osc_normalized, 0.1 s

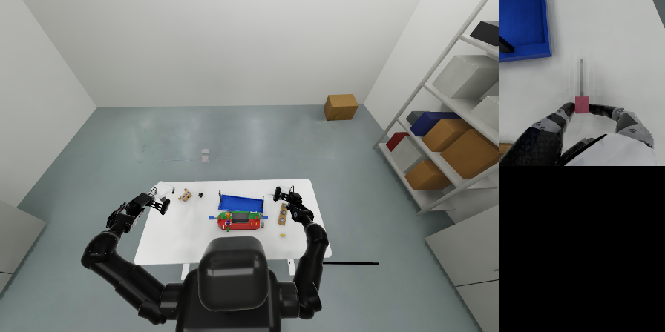R 594 -259 39, 16 50 -85, 96 -28 1, 13, tips -1 129 191, -1 165 211, -15 121 160, -37 126 155, -59 132 151. L 512 374 185, 19 -9 -98, 89 -41 21, 30, tips 6 104 200, 7 168 213, 18 115 159, 40 119 155, 62 123 151. Camera -51 -45 1141, 63 -3 -77, -3 -100 2

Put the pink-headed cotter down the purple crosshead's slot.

[-0.027, 0.053, 0.149, -0.055, -0.065, 0.122, 1.00, 0.000, 0.000, 0.000, 0.000, 0.000, 0.000, 0.000, 0.000, 0.000, 0.000, 0.000, 0.000, 0.000, 0.000, 0.000, 0.000, 0.000, 0.000, 0.000, 0.000, 0.000, 0.30, 0.000, 0.000, 0.000, 0.000, 0.000, 0.000, 0.000, 0.000, 0.000, 0.000, 0.000, 0.000, 0.000, 0.000, 0.000]
